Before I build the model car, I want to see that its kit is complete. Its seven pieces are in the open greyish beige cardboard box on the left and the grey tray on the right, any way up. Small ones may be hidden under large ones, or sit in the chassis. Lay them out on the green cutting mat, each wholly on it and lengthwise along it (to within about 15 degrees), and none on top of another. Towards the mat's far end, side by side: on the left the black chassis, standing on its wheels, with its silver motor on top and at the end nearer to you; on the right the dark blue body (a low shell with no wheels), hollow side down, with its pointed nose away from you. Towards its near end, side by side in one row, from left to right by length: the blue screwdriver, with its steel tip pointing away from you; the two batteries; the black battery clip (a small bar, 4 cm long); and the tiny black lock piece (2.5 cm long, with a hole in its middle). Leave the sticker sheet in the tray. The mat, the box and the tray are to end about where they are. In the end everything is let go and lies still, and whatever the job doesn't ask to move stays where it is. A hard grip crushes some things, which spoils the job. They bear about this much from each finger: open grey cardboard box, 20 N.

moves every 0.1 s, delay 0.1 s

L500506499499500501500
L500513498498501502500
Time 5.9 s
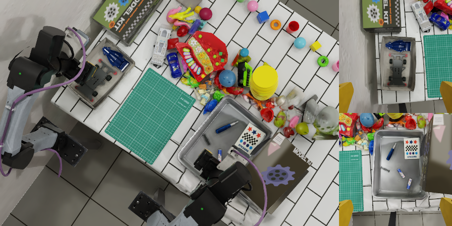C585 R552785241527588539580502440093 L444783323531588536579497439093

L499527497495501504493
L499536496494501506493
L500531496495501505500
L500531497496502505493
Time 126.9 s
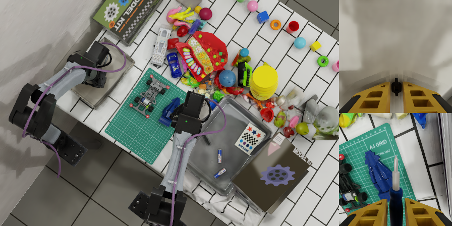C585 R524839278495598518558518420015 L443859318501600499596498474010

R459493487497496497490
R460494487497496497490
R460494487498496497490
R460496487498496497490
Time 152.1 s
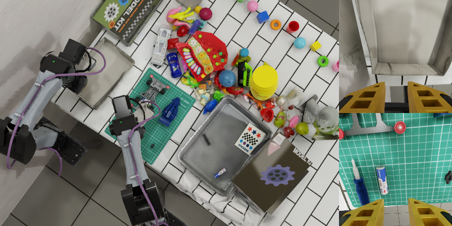C585 R480847268500600500579500438023 L431835312500600499582499442021

R549485473496503491500
R548485474497503491500
R549484475497503491500
R549484475497502491500
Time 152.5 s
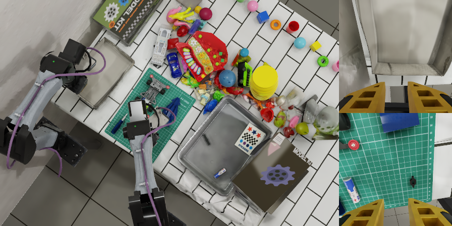C585 R494845261507600496574492433023 L431835312500600499582499442021

R547485475497502491500
R548487474496502491500
R548487473495501492500
R546488474495501492500
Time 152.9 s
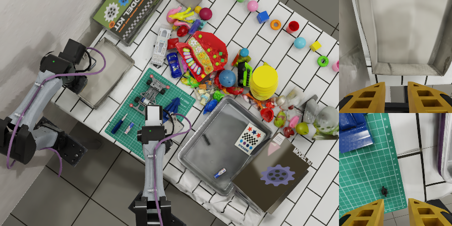C585 R506844257512599494570487429023 L431835312500600499582499442021

R547489473494501492500
R546489472494501492500
R545490473494501493500
R545490472493501493500
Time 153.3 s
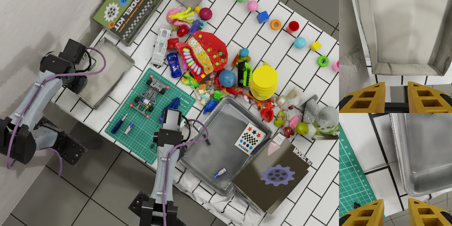C585 R519844251516598489565481426023 L431835312500600499582499442021

R545491472492500494500
R544492473492500494500
R544494472491500494505
R544496472491500495505
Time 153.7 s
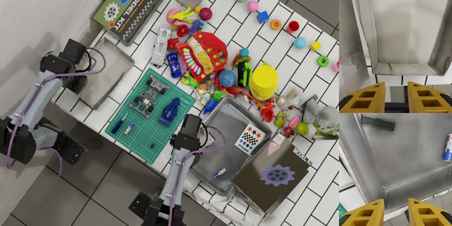C585 R534844244520596482559474424024 L431835312500600499582499442021

R542498474491500496500
R530498481492499497500
R527498486493498497500
R525496490495498496500
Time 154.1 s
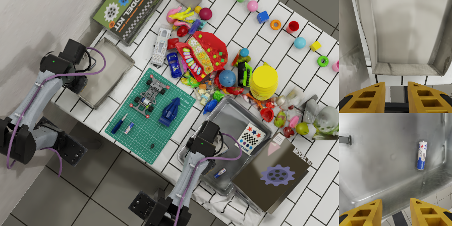C585 R544845237520595474556467424027 L431835312500600499582499442021

R527495491496499496500
R527494492497500495500
R525493495498499495500
R523492497498499495500
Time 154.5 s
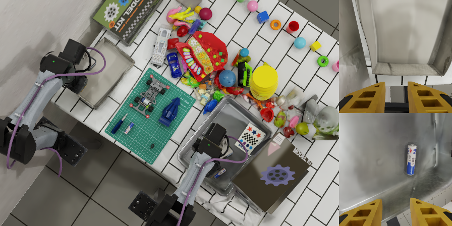C585 R548847233520593470555464425027 L431835312500600499582499442021

R522491498499499496500
R521490499499499496500
R521490500499499496500
R521490500499499495500
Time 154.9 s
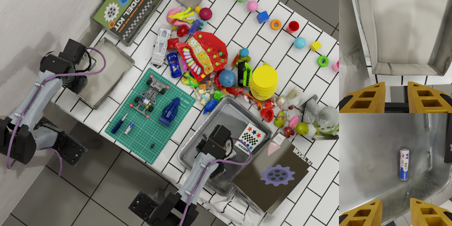C585 R551847231520593468555462426027 L431835312500600499582499442021

R519490500500499495500
R516490501500499496500
R514489501500499496500
R513489502500499496500
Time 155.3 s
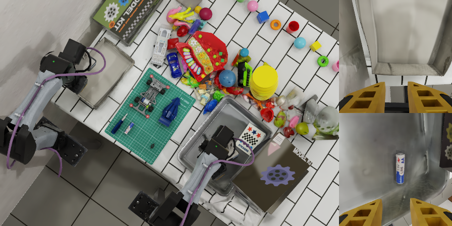C585 R553847231520592467555462426027 L431835312500600499582499442021

R512489502500500496500
R512489502500500496500
R510491500500500497500
R505495497
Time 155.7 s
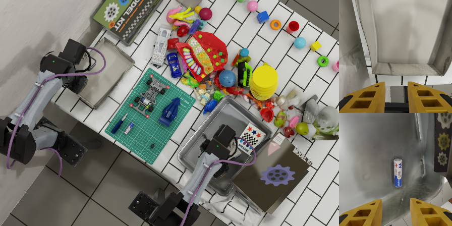C585 R555846232522592468554461425027 L431835312500600499582499442021

R501498497
R499498498
R499499499
R498499499
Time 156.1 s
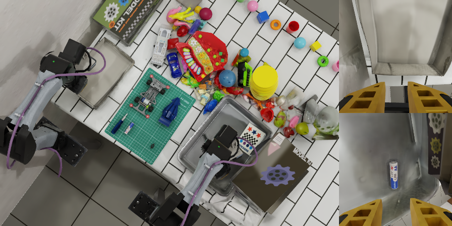C585 R557845232524592468554460426027 L431835312500600499582499442021

R498499499
R498499499
hold
hold
hold
